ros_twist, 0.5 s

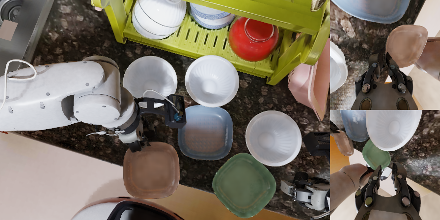R 318 -259 89, 10 44 -89, 35 -85 -39, 28. L 314 62 26, -16 -35 -92, -88 -37 29, 1. Camera 249 -7 812, 19 6 -98, 31 -95 0

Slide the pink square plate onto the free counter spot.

right_twist: {linear: {x: 0.000, y: 0.000, z: 0.000}, angular: {x: 0.00, y: 0.00, z: 0.00}}
right_gripper: {position: 0.027}
left_twist: {linear: {x: 0.020, y: 0.106, z: 0.020}, angular: {x: 0.02, y: 0.00, z: 0.31}}
left_gripper: {position: 0.000}
